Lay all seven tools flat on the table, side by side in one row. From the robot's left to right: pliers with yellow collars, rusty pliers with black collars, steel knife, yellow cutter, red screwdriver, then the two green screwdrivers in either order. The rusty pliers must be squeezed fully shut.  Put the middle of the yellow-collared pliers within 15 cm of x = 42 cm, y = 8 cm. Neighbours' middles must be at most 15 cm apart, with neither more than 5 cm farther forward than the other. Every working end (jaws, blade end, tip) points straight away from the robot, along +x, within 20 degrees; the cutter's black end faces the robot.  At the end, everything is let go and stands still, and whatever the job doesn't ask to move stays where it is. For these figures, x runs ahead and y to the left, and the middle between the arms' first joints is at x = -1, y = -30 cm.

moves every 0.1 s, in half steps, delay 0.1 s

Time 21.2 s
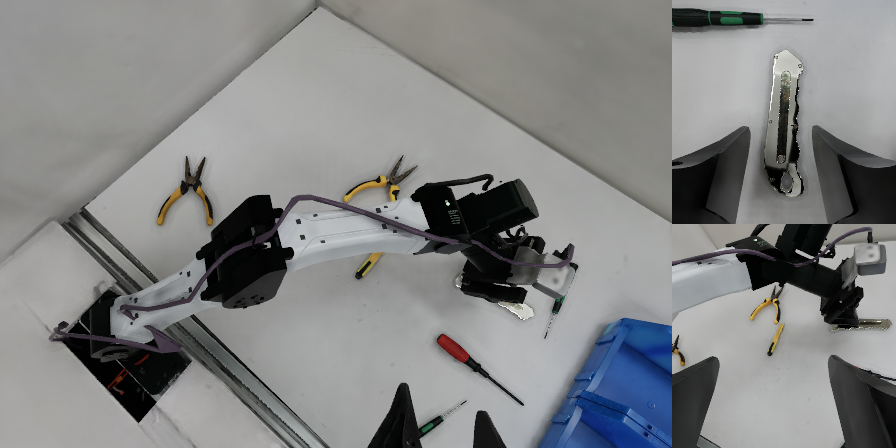C567 R529614249526509596591531472089 L572673293568564465454499411052

L493510498
L493510498
L493510498
L493510498
L494508499
L494508499
L494508499
L496506501
L498504501
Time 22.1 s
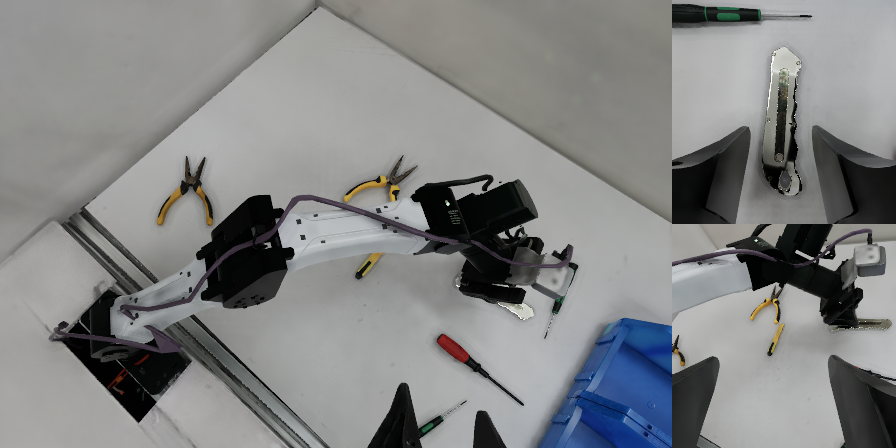C567 R529614249526509596591531472089 L571674293567565465454499411052

L498504501
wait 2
L498510501
L498520501502500499500
L498528501
L505520503
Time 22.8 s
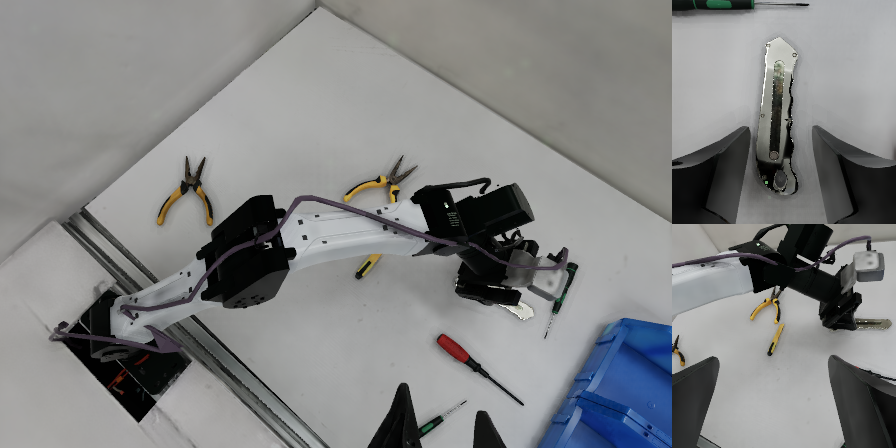C567 R529614249526509596591531472089 L569679292564567464455496411052

L515500503502502490500
L517498505502500490500
L517500505502500490500
L515500503502502490500
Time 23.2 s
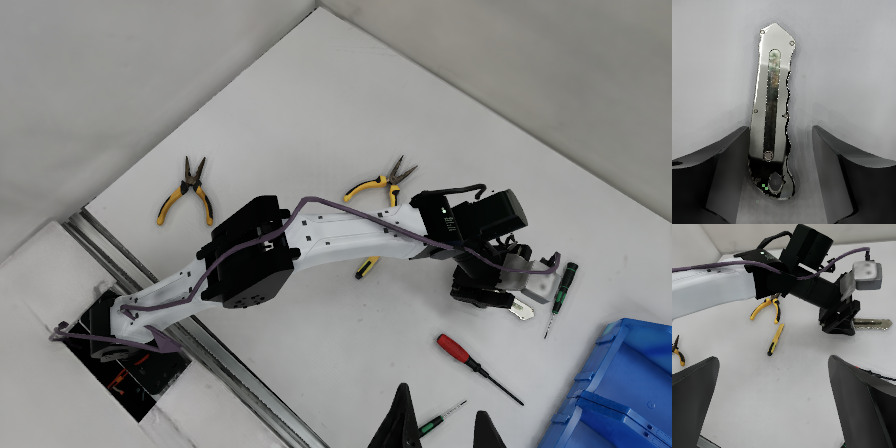C567 R529614249526509596591531472089 L569681292565567464454496411052

L513506503502502493500
L514504504502500493500
L514506501504502492500
L513508503502502493500
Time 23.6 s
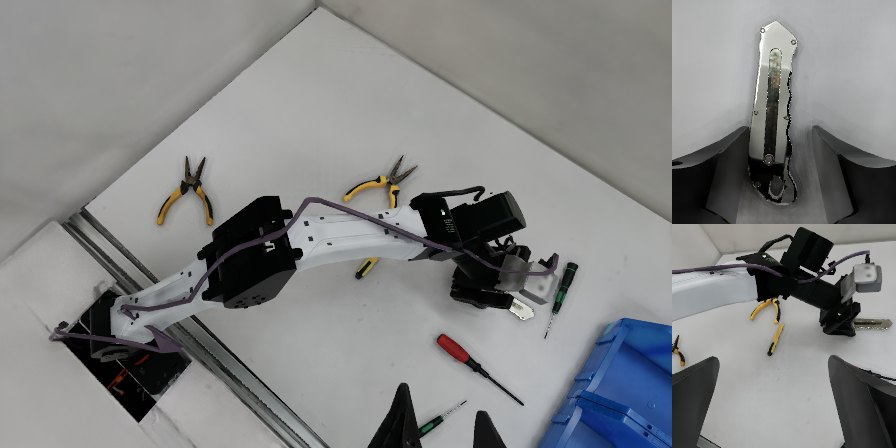C567 R529614249526509596591531472089 L569682292565567464454497411052

L510508502502500493500
L508508504
L506508501
L501506502
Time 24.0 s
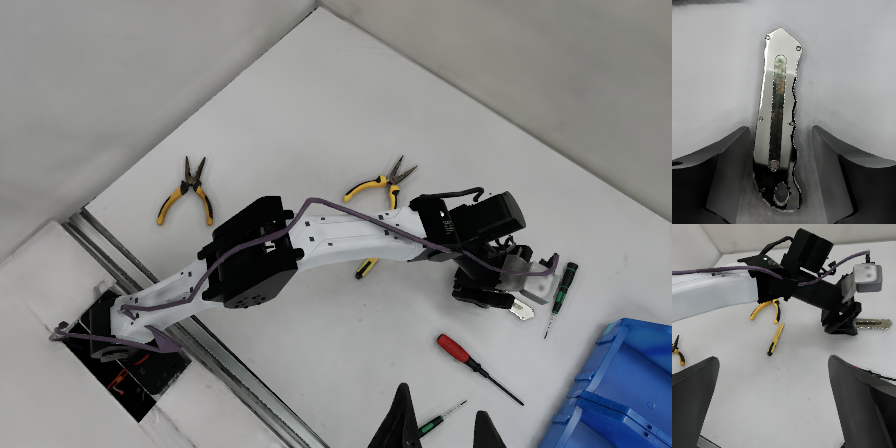C567 R529614249526509596591531472089 L571682293567565464454498411052

L500506500
L498506501
L498506501
L498506501
